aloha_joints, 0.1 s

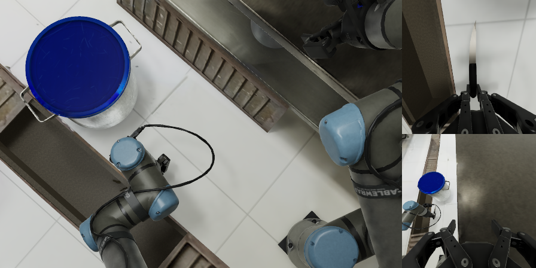R joints -109 -74 -78 -92 98 -18, 377 -433 568, 48 -2 -88, -1 -100 2, 87. L joints -99 -108 -116 -57 88 -13, 434 -9 21, -17 -1 -99, 7 -100 0, 18. Camera 282 -38 1436, 11 -11 -99, -69 -73 0
[-1.723, -1.883, -2.033, -0.991, 1.540, -0.220, 0.21, -1.910, -1.286, -1.370, -1.606, 1.719, -0.310, 1.00]

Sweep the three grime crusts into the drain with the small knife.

[-1.723, -1.890, -2.037, -0.982, 1.539, -0.221, 0.00, -1.910, -1.286, -1.370, -1.606, 1.719, -0.310, 1.00]
